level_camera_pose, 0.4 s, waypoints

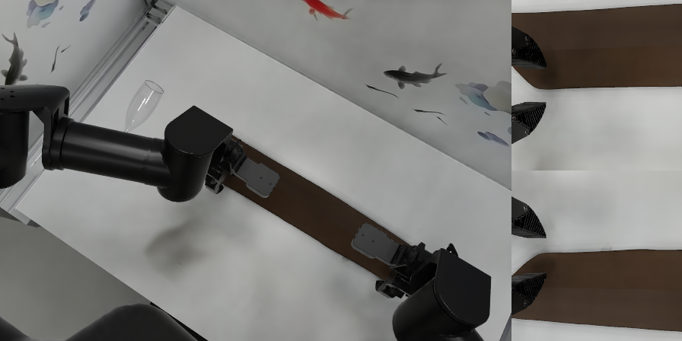R 286 896 18, 0 100 0, 53 0 85, 41. L -74 897 238, -1 100 0, -54 -1 -84, 40. Camera 963, 0 96 27, 100 0 0
R572724255500600500553500585041 L482724310499600500446499416040

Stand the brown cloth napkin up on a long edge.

R572735255500600500553500585040 L482735310500600499446499416040
